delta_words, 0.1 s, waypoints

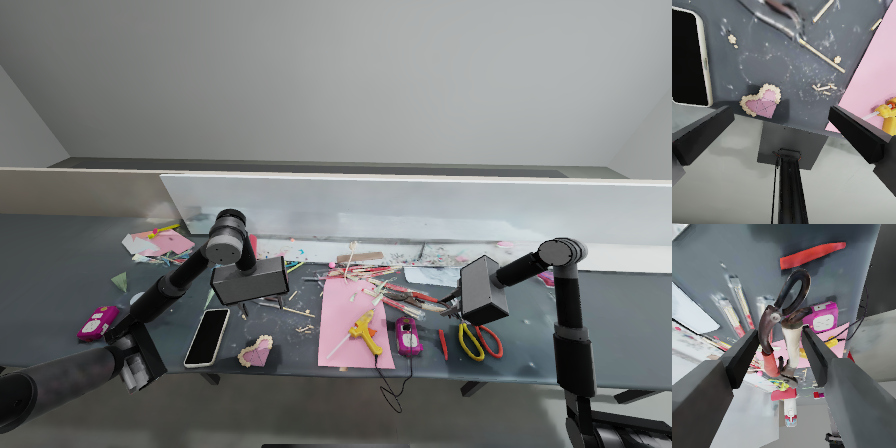R 307 583 350, -39 91 16, -37 0 -93, 36. L -190 554 326, 0 100 0, 97 0 24, 82. Base. Camera 711, 0 63 77, 100 0 0

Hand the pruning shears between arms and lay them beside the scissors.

R right 26 down 2 near 4 cw 2 close 36 L left 4 down 4 near 6 cw 7 B500500499
